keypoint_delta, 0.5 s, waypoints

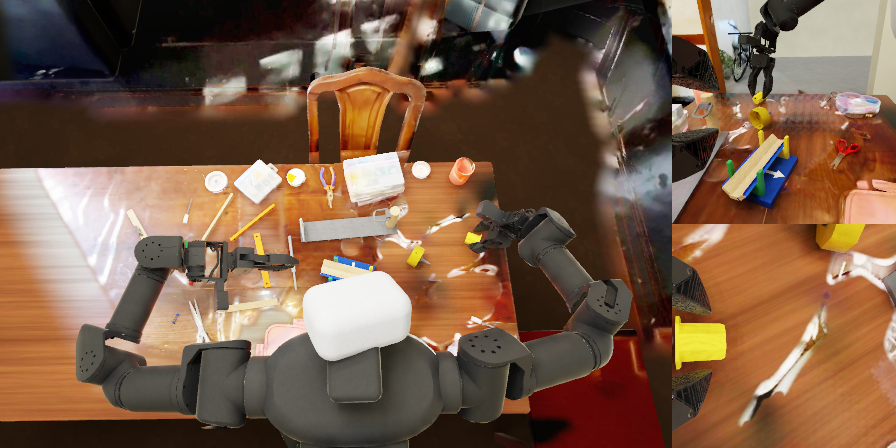R 450 1293 404, -31 94 15, 43 0 90, 52. L -121 1088 268, 90 43 5, -43 90 -1, 33. Camera 1325, 0 94 33, 100 0 0

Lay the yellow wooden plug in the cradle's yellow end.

R500500500518501537482501463 L500500500498504500502496500
